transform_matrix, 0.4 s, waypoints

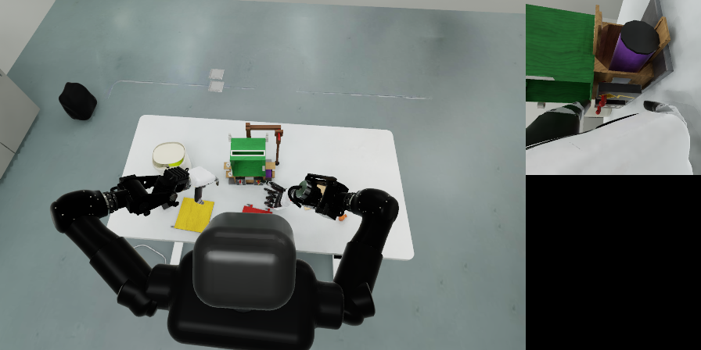R 443 -24 21, 63 76 -15, 0 -19 -98, 61, tips -26 124 205, -30 196 211, -39 127 163, -60 130 156, -82 134 150. L 368 175 82, -31 -20 -93, 87 -45 -19, 84, tips 27 96 188, 24 210 191, 37 127 148, 58 132 141, 79 136 135. Camera -81 -48 1099, 47 2 -88, 4 -100 -1
right matrix: 0.774 0.000 0.633 0.443 -0.622 -0.191 0.760 -0.024 0.121 -0.982 -0.147 0.021; gripper: 0.061; thumb: -0.026 0.124 0.205; index: -0.030 0.196 0.211; middle: -0.039 0.127 0.163; ring: -0.060 0.130 0.156; little: -0.082 0.134 0.150
left matrix: 0.377 0.874 -0.307 0.368 0.870 -0.448 -0.204 0.175 -0.316 -0.190 -0.929 0.082; gripper: 0.084; thumb: 0.027 0.096 0.188; index: 0.024 0.210 0.191; middle: 0.037 0.127 0.148; ring: 0.058 0.132 0.141; little: 0.079 0.136 0.135

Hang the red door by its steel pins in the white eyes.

right matrix: 0.772 0.000 0.635 0.437 -0.624 -0.191 0.758 -0.031 0.121 -0.982 -0.147 0.023; gripper: 0.066
left matrix: 0.551 0.720 -0.421 0.344 0.750 -0.649 -0.128 0.082 -0.365 -0.246 -0.898 0.047; gripper: 0.088; index: 0.024 0.209 0.192
